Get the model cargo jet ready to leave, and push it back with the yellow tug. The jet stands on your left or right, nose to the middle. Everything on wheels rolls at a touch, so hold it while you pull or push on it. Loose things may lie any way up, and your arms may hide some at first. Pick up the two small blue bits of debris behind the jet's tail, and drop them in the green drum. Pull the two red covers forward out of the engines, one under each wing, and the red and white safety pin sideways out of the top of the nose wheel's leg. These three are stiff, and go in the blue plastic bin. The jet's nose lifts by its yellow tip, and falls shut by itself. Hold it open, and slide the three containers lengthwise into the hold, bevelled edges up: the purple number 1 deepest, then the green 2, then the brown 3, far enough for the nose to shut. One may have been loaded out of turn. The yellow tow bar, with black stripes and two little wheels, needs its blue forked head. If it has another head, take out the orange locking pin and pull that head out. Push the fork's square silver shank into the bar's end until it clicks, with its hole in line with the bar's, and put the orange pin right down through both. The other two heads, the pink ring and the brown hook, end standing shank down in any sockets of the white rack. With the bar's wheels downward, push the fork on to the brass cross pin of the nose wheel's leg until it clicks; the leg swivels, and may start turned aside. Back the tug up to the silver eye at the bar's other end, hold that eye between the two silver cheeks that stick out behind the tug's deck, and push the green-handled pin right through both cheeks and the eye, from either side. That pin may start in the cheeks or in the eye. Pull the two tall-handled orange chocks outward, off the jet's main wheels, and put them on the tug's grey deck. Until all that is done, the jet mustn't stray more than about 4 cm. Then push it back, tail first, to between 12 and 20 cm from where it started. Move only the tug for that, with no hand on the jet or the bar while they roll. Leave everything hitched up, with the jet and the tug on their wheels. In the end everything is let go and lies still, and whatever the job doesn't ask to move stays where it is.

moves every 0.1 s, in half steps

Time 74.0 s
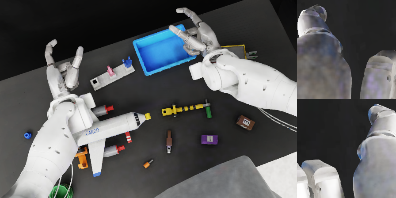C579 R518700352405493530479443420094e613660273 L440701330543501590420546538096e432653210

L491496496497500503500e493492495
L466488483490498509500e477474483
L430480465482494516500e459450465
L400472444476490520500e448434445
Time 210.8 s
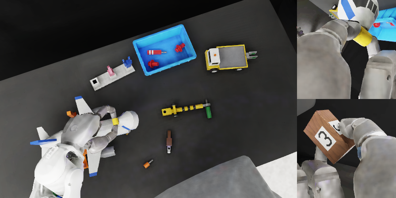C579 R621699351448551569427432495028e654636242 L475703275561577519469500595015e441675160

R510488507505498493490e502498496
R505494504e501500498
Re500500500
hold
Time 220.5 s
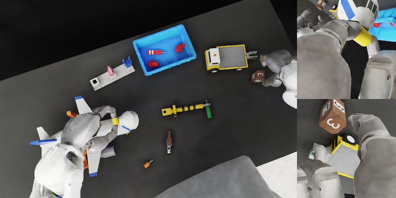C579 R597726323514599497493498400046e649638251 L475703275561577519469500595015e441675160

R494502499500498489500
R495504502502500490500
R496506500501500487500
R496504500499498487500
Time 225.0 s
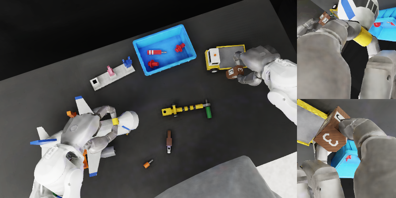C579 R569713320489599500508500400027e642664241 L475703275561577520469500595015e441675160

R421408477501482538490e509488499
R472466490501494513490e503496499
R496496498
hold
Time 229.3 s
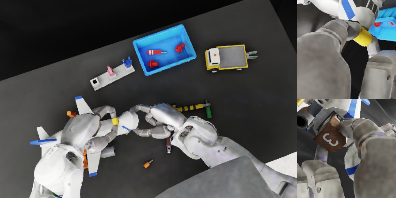C579 R487727278409534476524496403027e602694224 L475703275561577520469500595014e441675160

R493500497
R493500497
R494498499
hold
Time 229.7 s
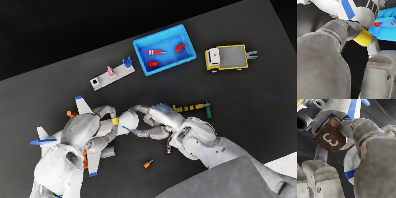C579 R486727278409534476524496403027e601695224 L475703275561577520469500595014e441675160

hold
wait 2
R500500500500500500522
R500500500500500500522
R500500500500500500516
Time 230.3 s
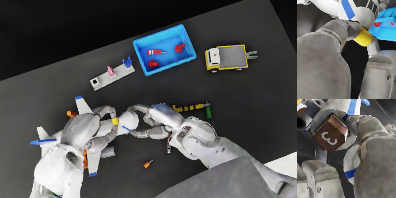C579 R486727278409534477524497403043e601695224 L475703275561577520469500595014e441675160

hold
hold
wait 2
R504498500
R508496501
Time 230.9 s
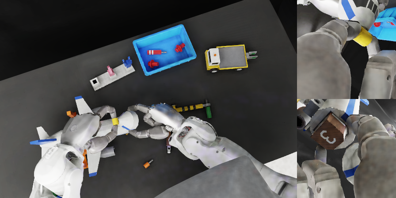C579 R486726278409534477524497403043e602694224 L475703275561577520469500595014e441675160

R510498502
R510500502
R508500501
R506498501
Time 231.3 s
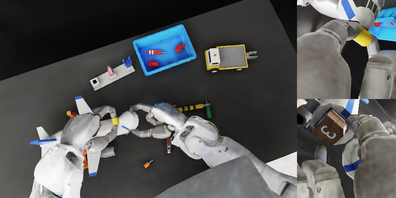C579 R488726278409534477524497403043e603694224 L475703275561577520469500595014e441675160

R506498501
R506500501
R508500501
R508498501
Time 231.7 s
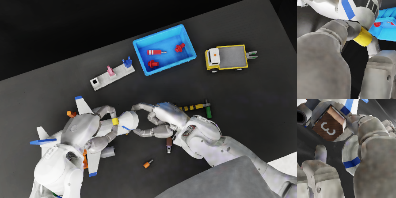C579 R490725279409534477524497403043e604694224 L475703275561577520469500595014e441675160

R506498501
R506500501
R508500501
R506498501
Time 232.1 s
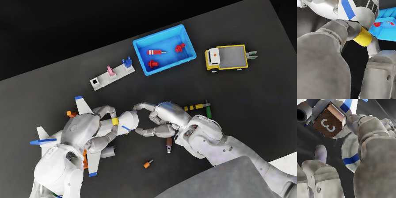C579 R491725279409534477524497403043e606694224 L475703275561577520469500595014e441675160

R504498502
hold
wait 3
R509502499501498498500e509496508
R525504502507490494500e533486529
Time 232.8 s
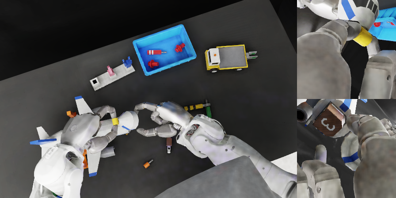C579 R493725279410536475526497403043e609692226 L475703275561577520469500595014e441675160

R550506506514484488500e558472551
R574510510515480485500e576454566
R593514516514480482500e585438569
R604514521513482480500e583428564
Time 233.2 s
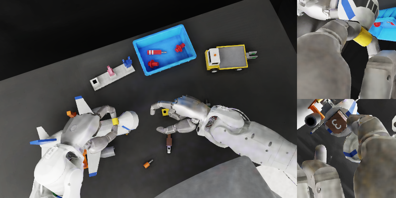C579 R510727281419548466540503408043e624682238 L475703275561577520469500595014e441675160

R602512522511486479500e573426553
R587508520507492483500e556434537
R556504516504496491500e533458521
R521500507e512484507
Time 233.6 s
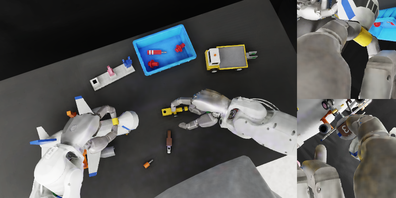C579 R525729284427558464545502411043e634671246 L475703275561577520469500595014e441675160

hold
hold
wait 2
R498500499503498499500e498498504
R491496496507494499500e497494512
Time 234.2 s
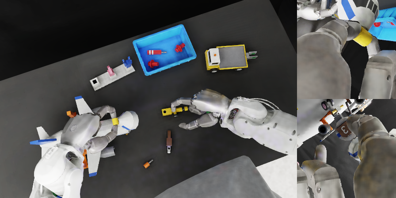C579 R524728284427559464547504412043e634670247 L475703275561577520469500595014e441675160

R483490495512486498500e494490524
R482486492518480499500e491484535
R482486490523476497500e491476542
R484486491526472496500e488470547
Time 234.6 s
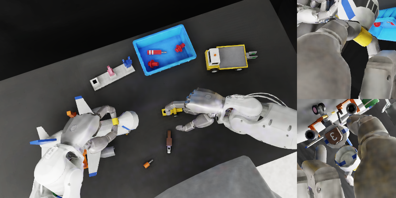C579 R521726281435565461561514422043e632666254 L475703275561577520469500595014e441675160

R492488492528468495500e487464551
R503492497532468492500e489456550
R514494502533468490500e491450546
R525498508533468490500e493446543
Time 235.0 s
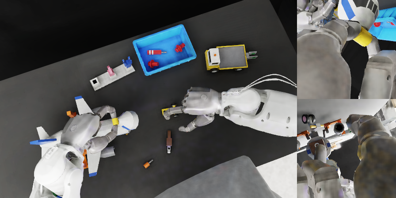C579 R522725280449578464579525444043e630656265 L475703275561577520469500595014e441675160

R535500515531470489500e495444537
R546500520530472487500e500444530
R551500524528476486500e501446522
R550500526523480488500e502450516
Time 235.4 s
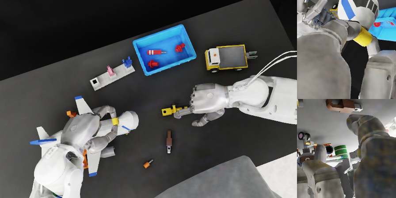C579 R533726283464589472591526467043e630645271 L475703275561577520469500595014e441675160

R546498524520482489500e503456512
R541498522517486490500e503464508
R532498516511490494500e503474503
R518498510506494496500e501486503
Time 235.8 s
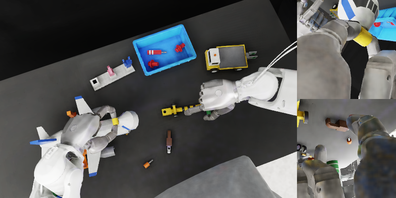C579 R541726287472594479595523479043e630638272 L475703275561577520469500595014e441675160

R507498505e500494500
hold
hold
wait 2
R512520497506488492500e487496510
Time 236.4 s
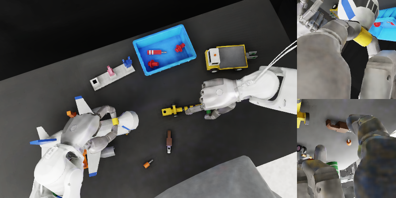C579 R542727287475595480596521481043e629637273 L475703275561577520469500595014e441675160

R543558501522460475500e461486531
R573572518532440461500e441474542
R564548528527452468500e452476531
R523514517512480488500e479488513
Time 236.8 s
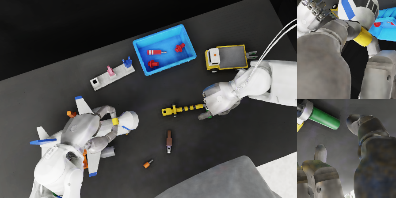C579 R554739290501600494599500516043e621633279 L475703275561577520469500595014e441675160

hold
hold
hold
hold
L512496503499500506500
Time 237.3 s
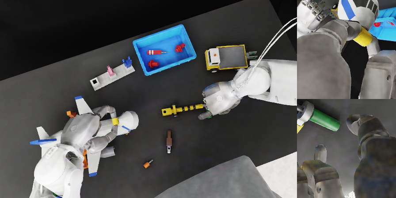C579 R555739291502600494599499517044e620633280 L476703275560577520469500595014e441675160

L522494505498500510500
L525496508498500510500
L519496506497500507500
L519500506497500507500
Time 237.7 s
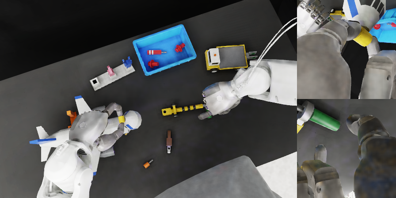C579 R554739291502600494599499517044e620633280 L480701277555581518469500595014e442677163

L525502507499500508500
L525502507498500510500
L520502504496500509500
L520506504497500507500
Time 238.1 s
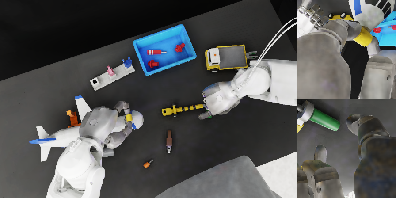C579 R554739291502600494599499517044e620633280 L486702278550585517469499595014e444679166

L524510506499500508500
L524510506498500510500
L517508505497500507500
L517512505497500507500
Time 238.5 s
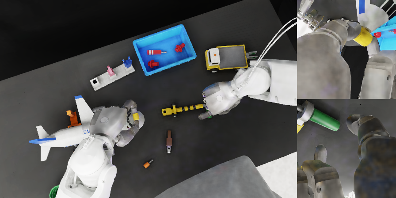C579 R554739291502600494599499517044e620633280 L491704279545588515470499595014e446681170

L520516504498500510500
L520516504498500510500
L515514504497500507500
L514516504497500507500
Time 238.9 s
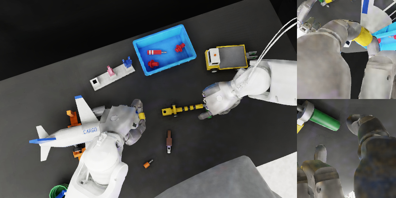C579 R554739291502600494599499517044e620633280 L495707280539591514470499595014e448683173

L515522504498500510500
L515524504498500510500
L509518504497500507500
L507518503497500507500
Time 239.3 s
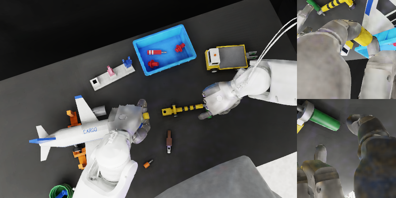C579 R554739291502600494599499517044e620633280 L497712281533594512470499595014e450684175

L508524501499500508500
L508526501498500510500
L506520502499498508500
L504520502499500508500
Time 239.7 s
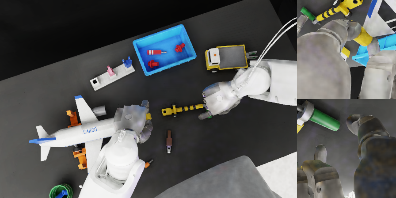C579 R554739291502600494599499517044e620633280 L499717281527596510470498595014e451685177

L502524501499500508500e490494513
L500524500497500507500e488494512
L497520501497500507500
L497518501499500508500
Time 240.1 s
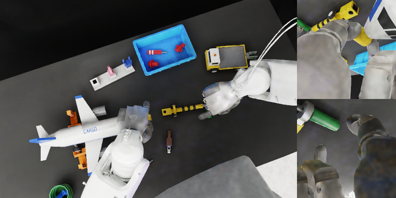C579 R554739291502600494599499517044e620633280 L499722281521597508470498595014e450684179

L496518498499500506500
L496516498499500506500
L496514500
L497512501498500504500e490494509
